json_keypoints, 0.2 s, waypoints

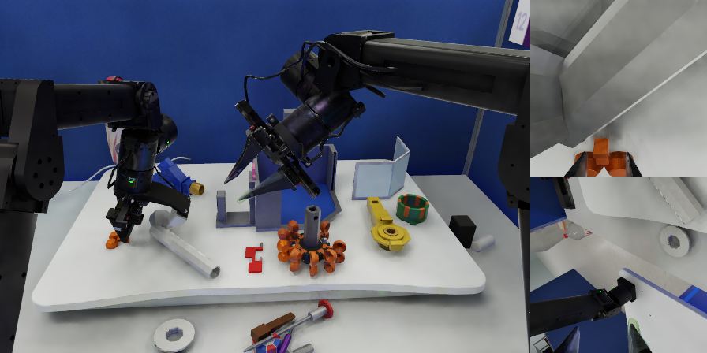R 296 31 175, -19 78 -60, -18 -62 -76, 29. L 410 236 23, 0 26 -96, -100 3 0, 26. Camera -209 29 465, 88 -6 -48, -7 -100 0
{"right": {"points": [318.6, -62.5, 246.4, 300.9, 46.7, 193.7, 291.8, 15.9, 156.2]}, "left": {"points": [409.6, 204.4, 138.5, 387.1, 236.6, 22.8, 432.7, 235.4, 22.6]}}

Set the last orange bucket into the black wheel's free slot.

{"right": {"points": [318.5, -62.7, 246.4, 300.9, 46.8, 194.1, 291.8, 15.8, 156.1]}, "left": {"points": [410.8, 204.9, 133.9, 389.1, 236.8, 18.0, 434.8, 235.7, 18.2]}}
